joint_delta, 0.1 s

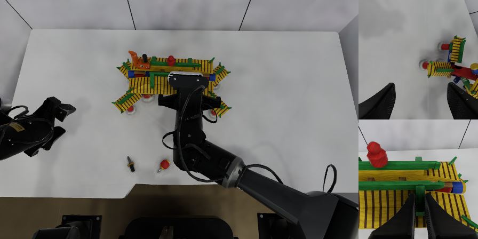R joints 57 104 -82 -63 57 89, 379 -26 213, 84 -5 -53, -5 -100 1, 10. L joints 4 64 -60 -15 60 -46, 284 277 223, 51 -20 -84, 66 -53 53, 60. Camera 121 4 750, 29 0 -96, 0 -100 0

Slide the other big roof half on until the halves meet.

R500500500500500500490 L510528479470525420501
